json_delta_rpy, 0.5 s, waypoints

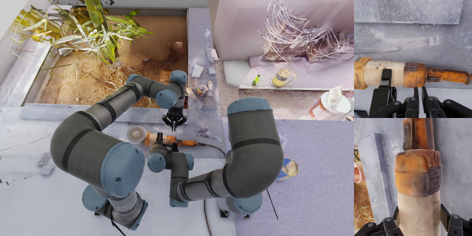R 312 81 43, 64 4 -77, -77 9 -63, 65. L 346 3 132, -36 6 -93, 1 -100 -7, 9. Camera -91 -8 1026, 49 -1 -87, 2 -100 2

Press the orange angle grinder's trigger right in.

{"right": {"position": {"x": 0.0, "y": 0.0, "z": -0.9}, "grip": 0.27}, "left": {"position": {"x": -15.1, "y": -33.9, "z": -12.0}, "rotation": {"roll": -0.3, "pitch": 2.4, "yaw": -2.9}, "grip": 0.02}}
